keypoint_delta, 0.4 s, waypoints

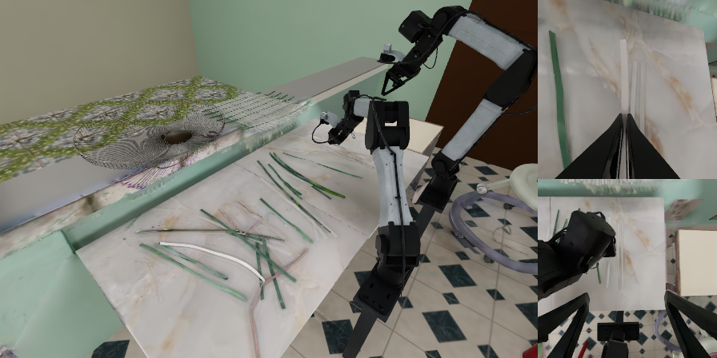R 430 305 932, -32 90 29, 66 -1 75, 98. L 265 546 981, -27 82 50, 65 -23 72, 8. Camera 617, 0 61 79, 100 0 0

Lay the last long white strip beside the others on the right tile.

R500500500 L514535512487504488497500496
